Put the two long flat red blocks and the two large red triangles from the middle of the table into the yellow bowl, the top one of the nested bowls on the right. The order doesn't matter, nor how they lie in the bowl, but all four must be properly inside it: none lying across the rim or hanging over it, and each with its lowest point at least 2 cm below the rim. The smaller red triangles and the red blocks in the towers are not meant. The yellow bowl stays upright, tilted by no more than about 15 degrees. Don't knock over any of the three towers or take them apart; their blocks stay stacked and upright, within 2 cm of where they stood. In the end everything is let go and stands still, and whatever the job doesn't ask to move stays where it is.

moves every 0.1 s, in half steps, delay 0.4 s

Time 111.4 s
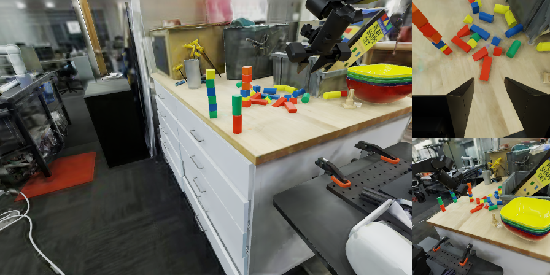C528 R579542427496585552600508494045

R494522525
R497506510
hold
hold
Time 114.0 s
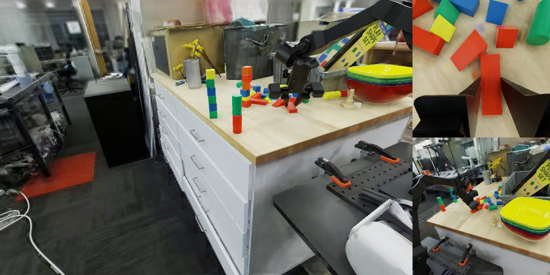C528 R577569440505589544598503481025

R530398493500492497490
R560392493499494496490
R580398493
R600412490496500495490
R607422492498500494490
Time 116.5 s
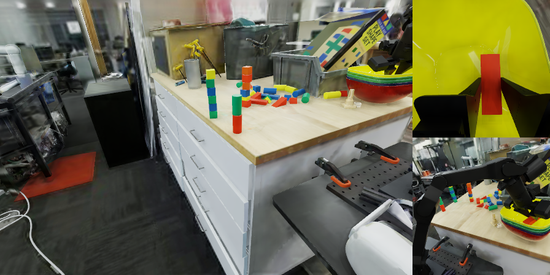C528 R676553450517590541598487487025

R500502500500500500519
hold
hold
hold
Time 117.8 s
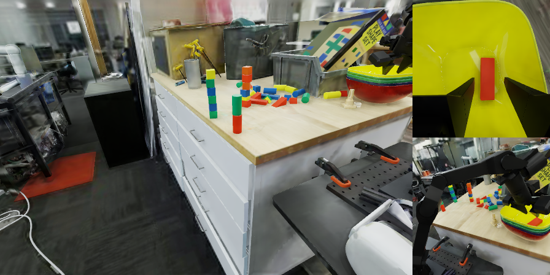C528 R672541448515589542599488490045

R367500500503464508500
R368500504506462508500
R367502510507462510500
R367506513506462511500
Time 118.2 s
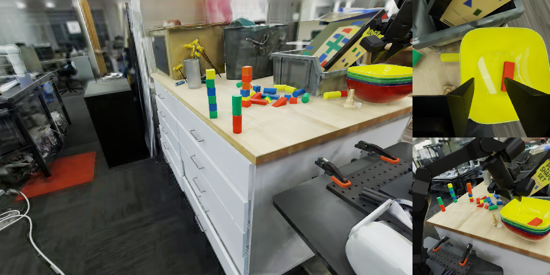C528 R647533446500588547599494511045

R365508517506462511500
R368510517507462510500
R369516519507462510500
R370520520506464511500
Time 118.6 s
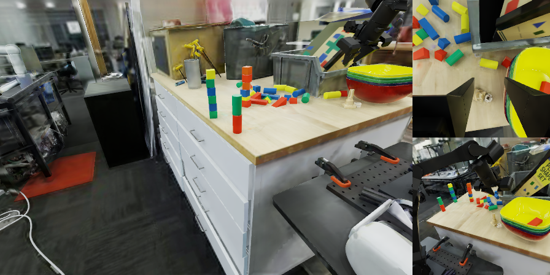C528 R621533447482585549593499536045

R371528522504466509500
R371534522504466509500
R375544524504468509500
R381550525504470509500
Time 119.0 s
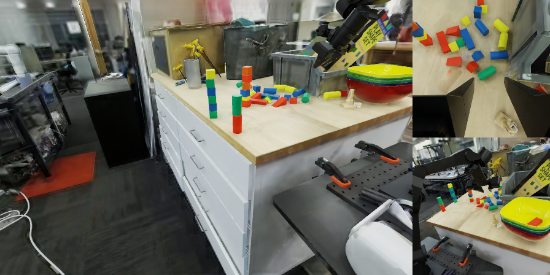C528 R599536450466582546583503556045

R391558525503474508500
R395562524502474506500
R417554520501482504500
R435544517501486502500
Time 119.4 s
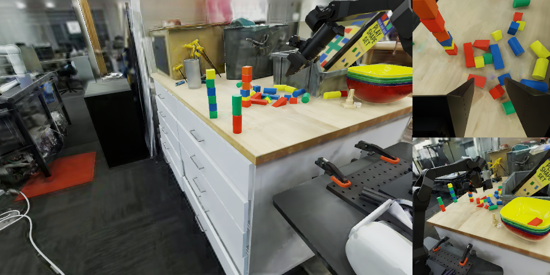C528 R575545455451578539568506573045

R467522510501494502500
R490506503
hold
hold
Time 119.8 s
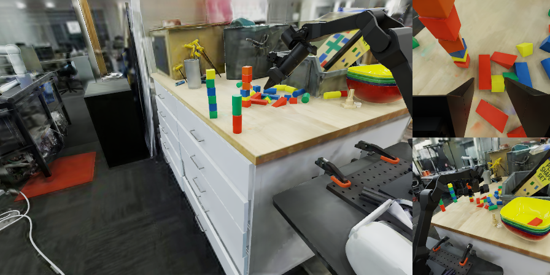C528 R558556458444576533557507582045

hold
hold
R489520506500502500500
R479538508500506500500
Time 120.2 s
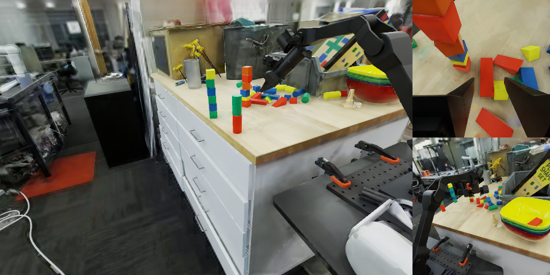C528 R557557459443576533556507582045

R474546512
R477548512
R484534512
R490524510
R495514506
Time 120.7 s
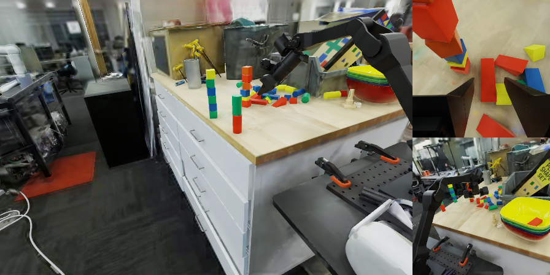C528 R553563460444576534559507581045

R497508502
R498504501501500502460
R498504501500500500460
R498500501500500500469
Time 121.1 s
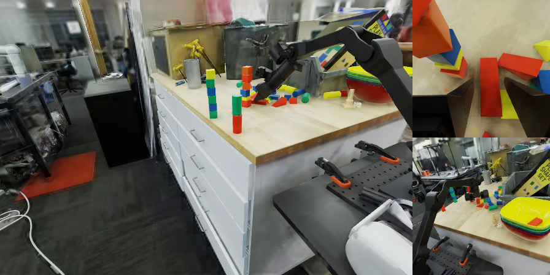C528 R551569462444576534558507581045

R498500501500500500475
R501502502500500500475
R500500500500500500475
hold
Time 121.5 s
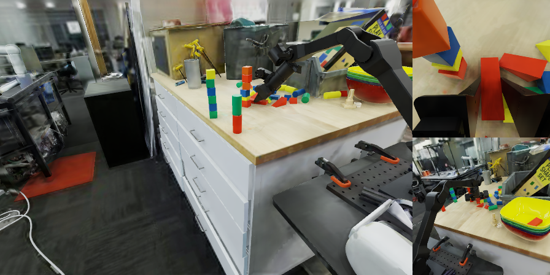C528 R551569462444575534558507581025

R503474498
R506450495
R530416493502506499490
R548394491502512496490
R579398488501518494490
R599406485500520497490
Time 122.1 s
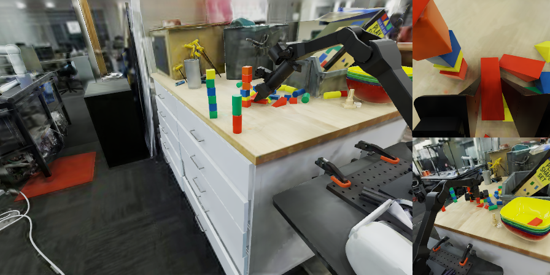C528 R551565462444576534558507581025

R618426486499524496490
R625434486501528494490
R628444484501530494490
R630448482501532494490
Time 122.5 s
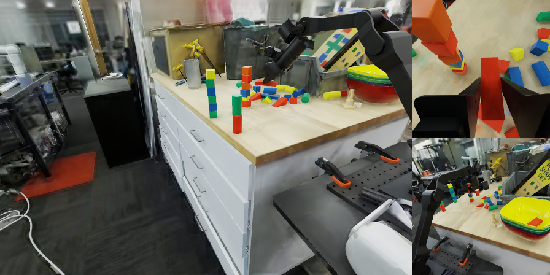C528 R564545460450577540566505575025

R635454486500534493490
R634458484500534493490
R636462488501534494490
R636466488502536493490
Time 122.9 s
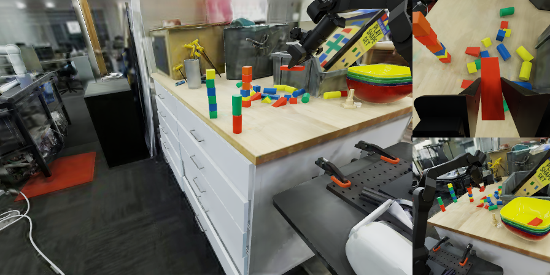C528 R589533457462578549580502560025

R638472486501536492490
R640478487500536493490
R642490488501536494490
R643500490501538494490
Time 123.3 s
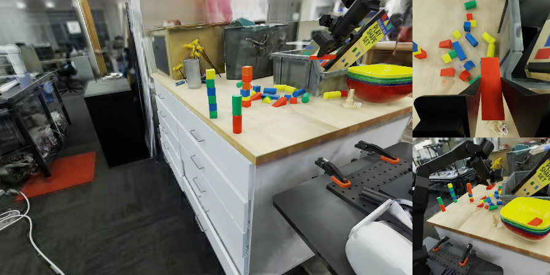C528 R615525455478579557592498539025

R638516493500536493490
R636524495500534493490
R624554502498528497490
R615576506496526498490
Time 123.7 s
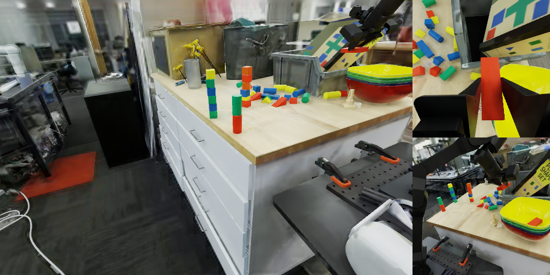C528 R646523453499580560599492512025

R582592509496518498490
R556596511496512498490
R528582511497506500490
R516562508
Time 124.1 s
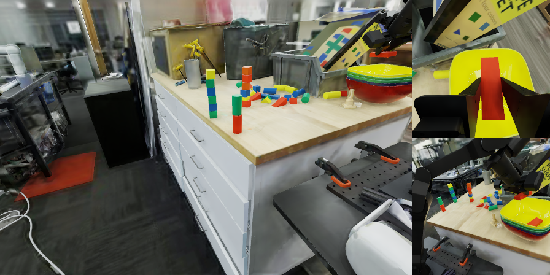C528 R668532454512581558599490494025

R506540505497500500490
R505530504
R504512502500502500520
R501504502500502500520
